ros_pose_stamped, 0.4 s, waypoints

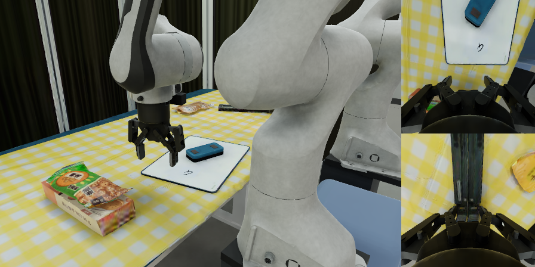R 425 -499 17, -1 0 -100, 53 -85 -1, 58. L 331 248 75, 0 0 -100, -96 -29 0, 85. Camera -184 667 412, 61 -69 -38, -75 -66 0
right_pose: {position: {x: 0.4247, y: -0.4993, z: 0.0173}, orientation: {x: -0.961, y: -0.277, z: 0.003, w: 0.003}}
right_gripper: {position: 0.0576}
left_pose: {position: {x: 0.3313, y: 0.2480, z: 0.0748}, orientation: {x: 0.803, y: -0.596, z: 0.000, w: 0.003}}
left_gripper: {position: 0.0850}

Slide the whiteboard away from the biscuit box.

right_pose: {position: {x: 0.4248, y: -0.4993, z: 0.0173}, orientation: {x: -0.961, y: -0.277, z: 0.003, w: 0.004}}
right_gripper: {position: 0.0173}
left_pose: {position: {x: 0.3302, y: 0.2445, z: 0.0231}, orientation: {x: 0.798, y: -0.603, z: -0.002, w: 0.004}}
